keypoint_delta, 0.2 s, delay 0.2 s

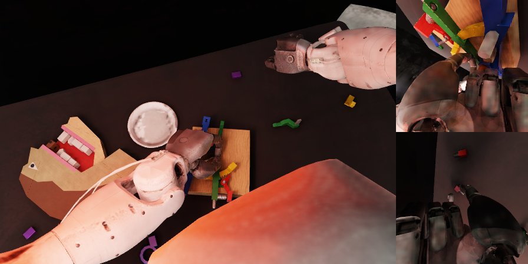R 247 760 527, 13 74 66, 96 6 -26, 26, tips -52 -75 197, -49 -109 197, -28 -77 96, -8 -81 89, 9 -88 81. L 54 738 228, 50 86 4, -9 0 100, 0, tips -45 90 186, -45 96 188, -29 79 95, -10 81 92, 9 87 82. Camera 801, 0 93 37, 100 0 0

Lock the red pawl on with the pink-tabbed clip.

R499520505496500502504501500t500499500i500501500m500500500 Lt500500500i500500500
